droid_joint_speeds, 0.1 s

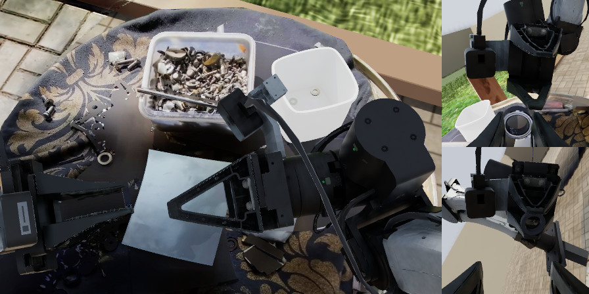R joints 28 100 42 65 -77 71, 238 4 210, -27 96 2, 40 13 -91, 50. L joints -22 82 17 72 53 14, 243 69 204, 25 -96 8, -90 -27 -35, 21. Camera 14 -54 699, 51 5 -86, 8 -100 -1

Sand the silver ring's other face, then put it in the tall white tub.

[0.03, 0.00, -0.02, 0.09, 0.05, 0.06, 0.49, -0.02, 0.06, 0.01, 0.09, -0.01, 0.01, 0.84]
